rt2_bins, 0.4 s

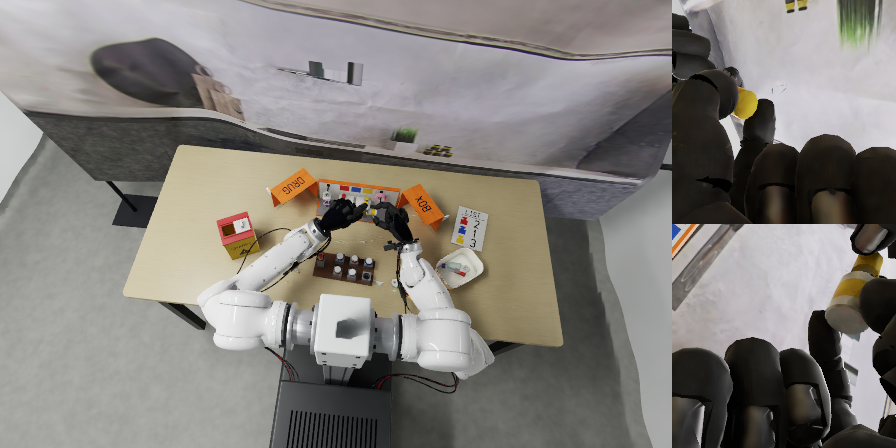R 455 -77 249, 9 98 18, -98 12 -13, 20, tips -36 -147 185, -19 -170 182, -25 -129 97, -21 -133 86, 2 -125 79. L 453 -39 253, 32 -85 -42, 56 -19 81, 13, tips -28 136 199, -11 153 190, -20 121 109, -9 124 99, 0 122 84. Camera -181 10 1372, 46 3 -89, 10 -100 1

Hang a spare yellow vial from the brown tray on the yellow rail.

0 128 128 128 128 128 128 164 128 128 128 128 128 128 128 128 128 128 128 128 128 128 128 128 128 128 128 128 128 255 128 128 128 128 128 128 128 128 128 128 128 128 128 128 128
